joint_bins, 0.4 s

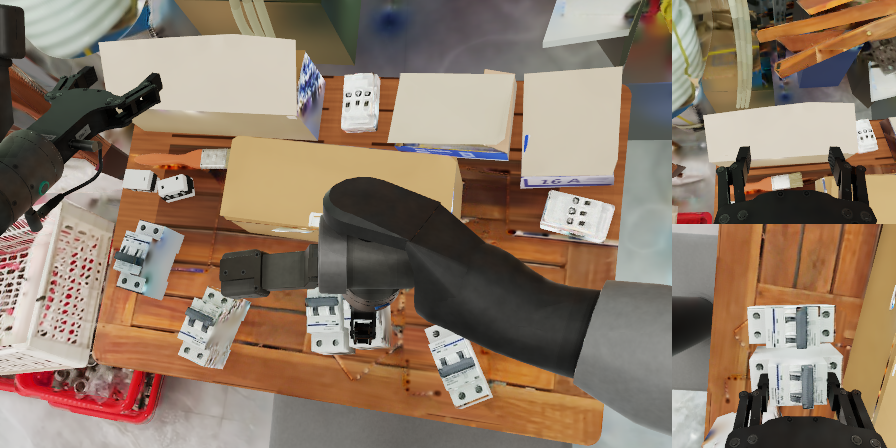R joints 40 30 -80 -106 -4 61 49, 260 -4 95, -1 26 -97, 100 8 1, 52. L joints 9 16 0 -125 -19 61 3, 461 229 258, 79 -11 -61, -14 -99 -1, 72. Camera 157 -198 866, 23 28 -93, 7 -96 -27

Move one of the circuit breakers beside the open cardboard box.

124 123 127 136 127 125 124 40 128 128 128 128 128 128 128 255
